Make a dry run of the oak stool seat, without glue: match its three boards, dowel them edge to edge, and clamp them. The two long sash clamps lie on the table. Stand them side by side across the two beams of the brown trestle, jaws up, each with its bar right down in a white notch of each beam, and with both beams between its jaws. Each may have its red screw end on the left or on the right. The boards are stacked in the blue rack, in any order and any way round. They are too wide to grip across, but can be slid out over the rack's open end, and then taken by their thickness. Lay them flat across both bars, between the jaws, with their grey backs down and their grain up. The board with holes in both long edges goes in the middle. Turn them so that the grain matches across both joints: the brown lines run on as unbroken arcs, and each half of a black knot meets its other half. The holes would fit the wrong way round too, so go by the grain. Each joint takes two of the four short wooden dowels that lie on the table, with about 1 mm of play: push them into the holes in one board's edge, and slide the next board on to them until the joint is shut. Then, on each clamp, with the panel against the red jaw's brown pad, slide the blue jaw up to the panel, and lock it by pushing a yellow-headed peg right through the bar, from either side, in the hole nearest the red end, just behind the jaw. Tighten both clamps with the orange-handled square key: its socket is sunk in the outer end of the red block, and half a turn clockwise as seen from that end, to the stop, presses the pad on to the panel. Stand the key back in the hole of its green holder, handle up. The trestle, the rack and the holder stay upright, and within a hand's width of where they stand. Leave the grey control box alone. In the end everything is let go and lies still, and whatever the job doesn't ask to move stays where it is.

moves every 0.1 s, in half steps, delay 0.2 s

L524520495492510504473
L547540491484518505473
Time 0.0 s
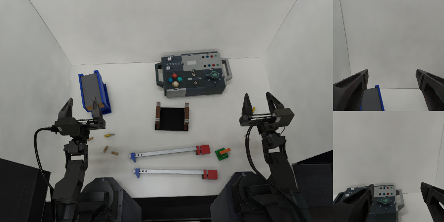C567 R575663334490500600599504510067 L430658327493494600600503507068

L555544489482522507484
L561548488479524509500
L563550488477526509500
L555544489482522507500
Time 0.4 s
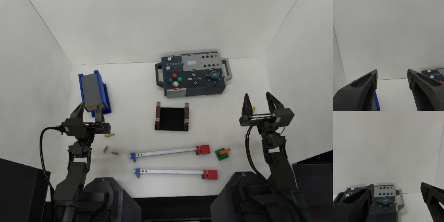C567 R575663334490500600599504510067 L437665325503505600600507496041

L557544487481524511500
L561548486477526513500
L549540489481522511500
L551544489479522511500
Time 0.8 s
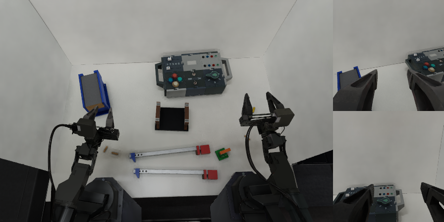C567 R575663334490500600599504510067 L446672323515516598598510483041

L557550489475526515500
L547538493481520511500
L549534493479522513500
L554536493477524515500
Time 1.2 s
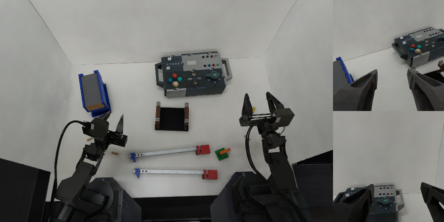C567 R575663334490500600599504510067 L456682321527532591593513467041

L565542490473530518500
L569542488473530518500
L567542490471528518500
L567540490471528520500
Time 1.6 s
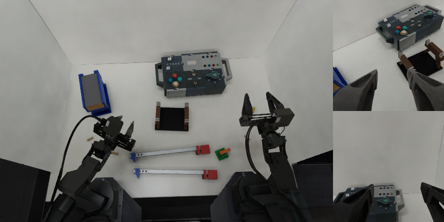C567 R575663334490500600599504510067 L465691318535549580586517452041

L565540490473528520500
L565540488475528523500
L565538488475528523500
L565538488475528523500
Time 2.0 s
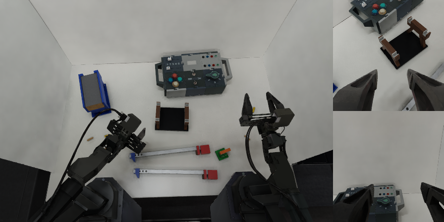C567 R575663334490500600599504510067 L475700316539568562575517435041

L565538490477528525500
L567538490477528525500
L569540486477530525500
L569540488479528525500
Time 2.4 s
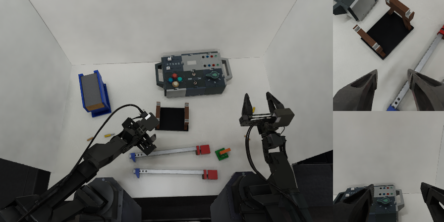C567 R575663334490500600599504510067 L483708314536582545562515423041

L571540486479528525500
L573540486481528525500
L552520493489520515500
L552520493491520514500
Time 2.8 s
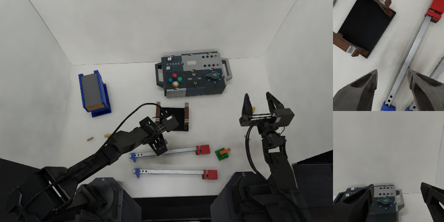C567 R575663334490500600599504510067 L494718311526593526547511412041

L561528492489522517500
L553522491491520514500
L557522487489522513500
L559524491489520513500
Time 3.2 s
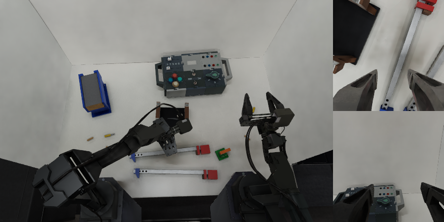C567 R575663334490500600599504510067 L503726309516598513534507406041

L559524489491520514500
L555516489493518510500
L549510493496516508500
L542506494498512506500
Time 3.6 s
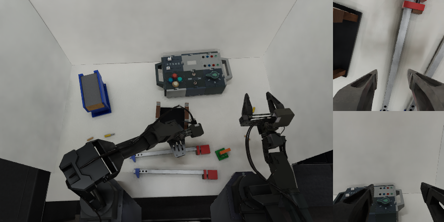C567 R575663334490500600599504510067 L510733307506600505524503403041

L534502496498510504500
L532496496500510500500
L530492498500510500500
L528490498500508500500
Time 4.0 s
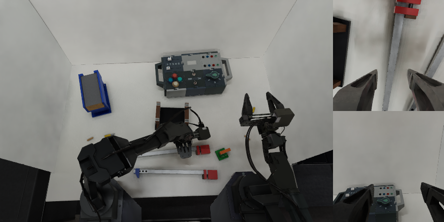C567 R575663334490500600599504510067 L514736306501600501519501402041

L528492496500508498500
L528492496500508498500
L526488498500508498500
L520484499502506496500
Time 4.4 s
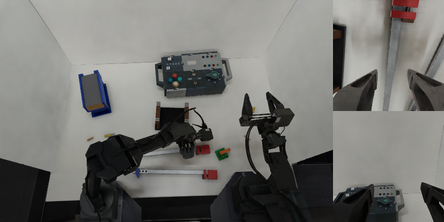C567 R575663334490500600599504510067 L516739306499600499516500401041

L518482499502504496500
L518480499502504494500
L516480501502502494500
L516480501504502494500
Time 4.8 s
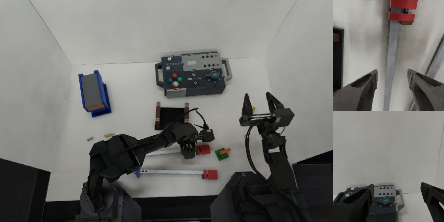C567 R575663334490500600599504510067 L517739306497600499515499401041

L514482499
L510484501
L506488502
L502494502
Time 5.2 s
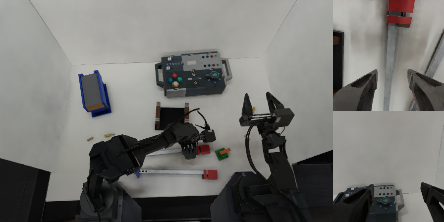C567 R575663334490500600599504510067 L519738305499600500513500401041

hold
hold
hold
hold
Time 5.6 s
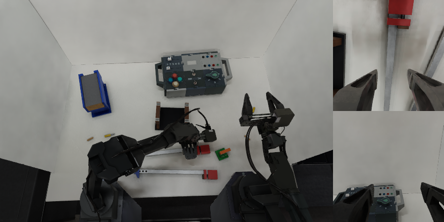C567 R575663334490500600599504510067 L519737306500600500513500401041

hold
L498526500
L498554498500504500500
L494550496
L488554493
L486558491496502504500
L486560491496502506500
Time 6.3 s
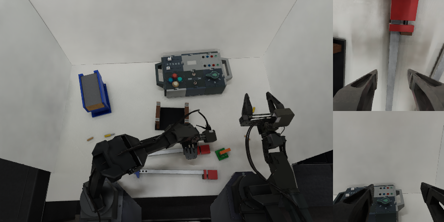C567 R575663334490500600599504510067 L521742307502600502513501401041

L486544493
L486538493
L486536493
L486538493
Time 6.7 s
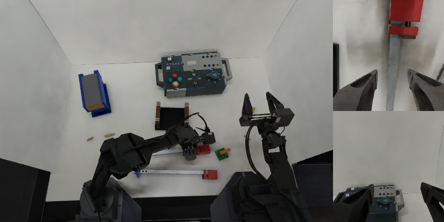C567 R575663334490500600599504510067 L520748306501600501512501401041

L486534493
L484532493
L484532493
L484532491
